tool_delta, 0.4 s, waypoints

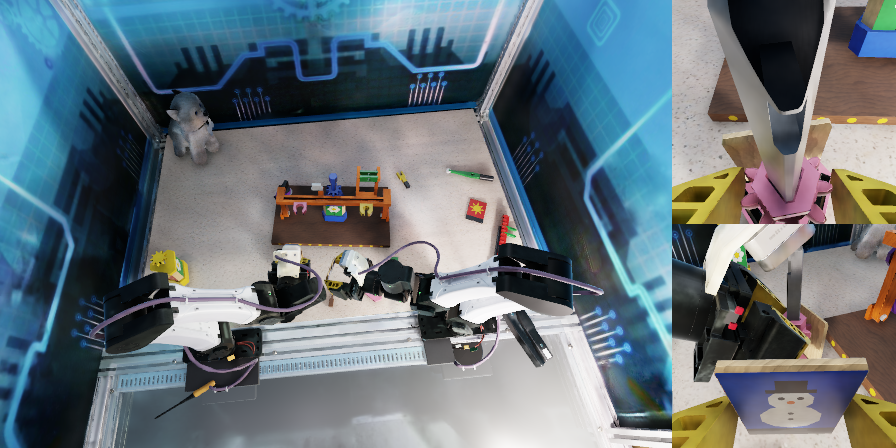R -26 863 317, -90 27 35, 36 -2 93, 51. L -133 903 362, 1 51 86, 100 0 -1, 40. Camera 982, -2 89 47, 100 2 0

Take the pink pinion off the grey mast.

R499500500501500500459 L507500496500501500498
